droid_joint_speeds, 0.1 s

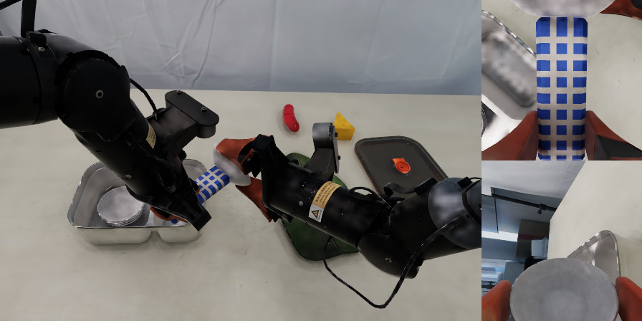R joints 35 104 -30 -18 -59 84, 318 -5 151, 63 75 -20, 6 -31 -95, 77. L joints -41 89 -61 -4 50 8, 256 69 144, 21 -22 -95, -71 -70 0, 33. Camera -7 -6 485, 71 -1 -70, 1 -100 2

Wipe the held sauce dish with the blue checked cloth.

[0.01, 0.02, 0.01, 0.06, 0.01, -0.03, 0.35, -0.02, 0.04, 0.04, 0.00, -0.09, -0.02, 0.80]
